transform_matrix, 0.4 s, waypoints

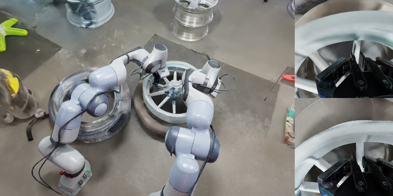R 700 -204 201, -1 10 -99, -100 2 1, 17. L 690 68 204, -2 2 -100, 99 10 -2, 17. Camera -90 -215 1337, 48 22 -85, 42 -91 0
right matrix: -0.018 -1.000 -0.013 0.700 -0.995 0.016 0.099 -0.204 -0.099 0.015 -0.995 0.201; gripper: 0.017
left matrix: -0.103 0.994 -0.018 0.690 0.994 0.104 0.015 0.068 0.017 -0.017 -1.000 0.204; gripper: 0.017

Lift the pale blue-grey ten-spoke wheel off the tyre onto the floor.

right matrix: -0.035 -0.999 -0.002 0.697 -0.994 0.034 0.099 -0.215 -0.099 0.005 -0.995 0.225; gripper: 0.000
left matrix: -0.110 0.994 -0.002 0.689 0.994 0.110 -0.002 0.058 -0.001 -0.003 -1.000 0.224; gripper: 0.000
